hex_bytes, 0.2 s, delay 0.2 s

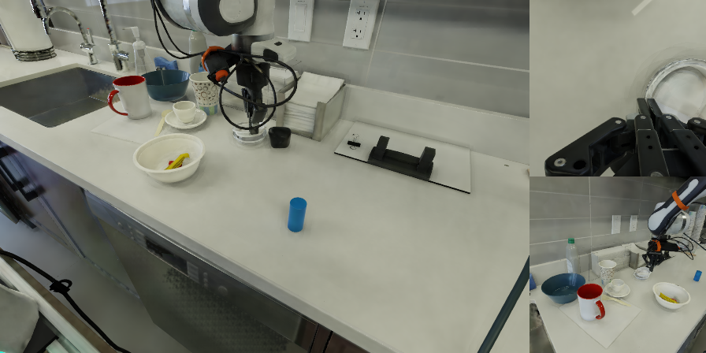R -25 325 596, -1 100 0, -30 0 95, 2. Camera 383, 1 63 78, 100 -1 0

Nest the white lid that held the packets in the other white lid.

7FF7FA7FF800800800FFF
